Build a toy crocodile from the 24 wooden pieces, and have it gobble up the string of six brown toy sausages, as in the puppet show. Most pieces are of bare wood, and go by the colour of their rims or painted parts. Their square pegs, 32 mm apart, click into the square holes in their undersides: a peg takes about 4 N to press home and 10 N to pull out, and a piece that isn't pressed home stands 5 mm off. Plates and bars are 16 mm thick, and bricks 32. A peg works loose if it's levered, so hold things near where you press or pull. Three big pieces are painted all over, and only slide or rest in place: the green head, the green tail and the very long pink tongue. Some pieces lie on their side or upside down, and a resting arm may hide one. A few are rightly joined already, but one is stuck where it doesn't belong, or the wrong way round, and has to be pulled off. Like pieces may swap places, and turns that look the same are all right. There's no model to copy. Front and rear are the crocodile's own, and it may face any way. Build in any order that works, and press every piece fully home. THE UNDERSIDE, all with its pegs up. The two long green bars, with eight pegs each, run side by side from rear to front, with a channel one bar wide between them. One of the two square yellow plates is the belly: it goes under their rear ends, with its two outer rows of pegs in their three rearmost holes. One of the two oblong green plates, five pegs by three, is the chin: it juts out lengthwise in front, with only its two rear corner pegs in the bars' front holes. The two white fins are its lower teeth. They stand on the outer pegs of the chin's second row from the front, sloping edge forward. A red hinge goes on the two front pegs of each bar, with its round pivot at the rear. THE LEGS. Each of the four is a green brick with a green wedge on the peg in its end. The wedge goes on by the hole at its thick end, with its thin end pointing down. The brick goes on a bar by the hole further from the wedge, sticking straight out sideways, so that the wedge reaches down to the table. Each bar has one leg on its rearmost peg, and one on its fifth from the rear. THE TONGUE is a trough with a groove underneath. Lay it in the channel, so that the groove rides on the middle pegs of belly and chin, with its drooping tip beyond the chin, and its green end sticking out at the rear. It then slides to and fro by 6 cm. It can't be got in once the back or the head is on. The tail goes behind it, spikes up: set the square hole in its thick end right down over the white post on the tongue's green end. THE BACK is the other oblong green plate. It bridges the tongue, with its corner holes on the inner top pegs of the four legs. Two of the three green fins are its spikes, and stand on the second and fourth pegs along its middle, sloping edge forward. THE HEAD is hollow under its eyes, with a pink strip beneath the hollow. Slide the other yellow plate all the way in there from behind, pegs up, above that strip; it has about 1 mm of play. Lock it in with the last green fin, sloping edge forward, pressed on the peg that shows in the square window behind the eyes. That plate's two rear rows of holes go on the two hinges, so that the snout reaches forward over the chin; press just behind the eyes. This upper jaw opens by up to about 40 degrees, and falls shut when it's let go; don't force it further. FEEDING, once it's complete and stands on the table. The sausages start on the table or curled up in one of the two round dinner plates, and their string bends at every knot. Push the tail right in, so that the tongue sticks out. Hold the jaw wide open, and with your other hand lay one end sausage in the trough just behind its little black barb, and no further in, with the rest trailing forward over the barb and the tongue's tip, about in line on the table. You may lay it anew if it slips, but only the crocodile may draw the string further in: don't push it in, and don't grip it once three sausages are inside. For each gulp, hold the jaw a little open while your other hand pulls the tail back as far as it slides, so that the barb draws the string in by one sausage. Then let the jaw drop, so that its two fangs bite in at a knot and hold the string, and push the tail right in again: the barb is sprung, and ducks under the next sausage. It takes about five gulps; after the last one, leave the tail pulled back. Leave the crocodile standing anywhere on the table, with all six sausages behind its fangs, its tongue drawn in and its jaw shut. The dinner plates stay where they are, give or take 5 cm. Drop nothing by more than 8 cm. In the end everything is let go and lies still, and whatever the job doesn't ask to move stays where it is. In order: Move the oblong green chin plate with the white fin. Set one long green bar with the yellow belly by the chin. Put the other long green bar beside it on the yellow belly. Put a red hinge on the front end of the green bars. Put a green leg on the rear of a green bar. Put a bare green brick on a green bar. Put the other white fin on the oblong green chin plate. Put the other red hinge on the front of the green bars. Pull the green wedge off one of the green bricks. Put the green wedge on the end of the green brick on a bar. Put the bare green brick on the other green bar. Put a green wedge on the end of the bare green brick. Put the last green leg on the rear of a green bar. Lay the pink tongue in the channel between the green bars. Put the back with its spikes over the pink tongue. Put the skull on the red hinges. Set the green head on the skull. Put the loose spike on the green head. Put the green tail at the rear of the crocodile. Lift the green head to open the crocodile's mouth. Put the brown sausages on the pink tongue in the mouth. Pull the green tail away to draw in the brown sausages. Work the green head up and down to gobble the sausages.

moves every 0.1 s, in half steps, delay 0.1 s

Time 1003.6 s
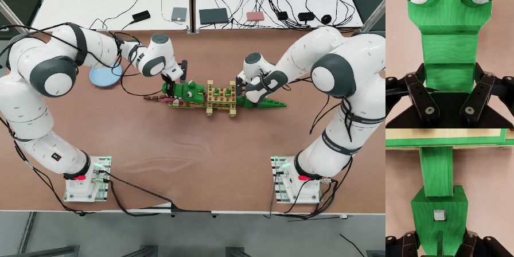C565 R585768416524597498510500600060e603613350 L468748423505600499493499400076e391617355

R540486496499494496490 L501500504
R540486496499494496490 L501500504
R540486496499494496490
R540486496499494496490
R538488495497494496490
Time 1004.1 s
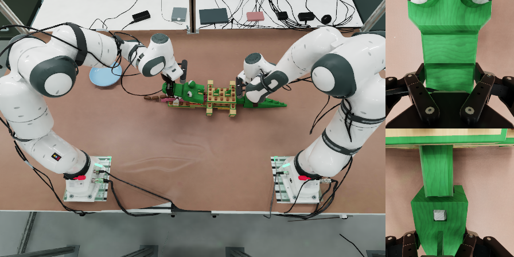C565 R586768416525597498509500600060e604612350 L468748423505600499493499400076e391617355

R530488496
R518490495
R508494497
R506498497 L496502499
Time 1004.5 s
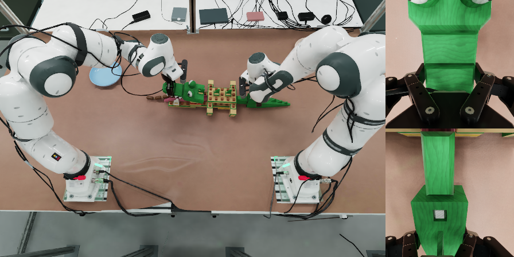C565 R589766416525597498507500600060e606611349 L469747424506600500493500400076e391617355

R504500499 L496502499
R504502499 L496502499
R504502499 L496502499
R504502499 L496514501499500492490
R504502499 L494524501499500482490
L492536499498500474490
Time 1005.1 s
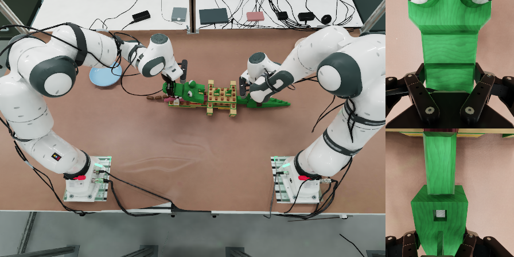C565 R590766415525597498507500600060e606611349 L469748424508600500493501400076e391617356

L490542497495498468490
L492532497495498479514
L493520497496498486513
L493512497495498495513
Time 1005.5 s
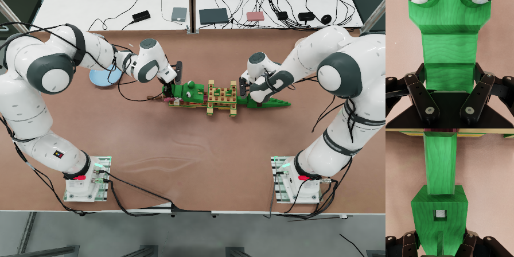C565 R590766415525597498507500600060e606611349 L468752424520598500493502400079e388617357

L495510495495500497509
L502510488
L508510483493502497500
L508510483
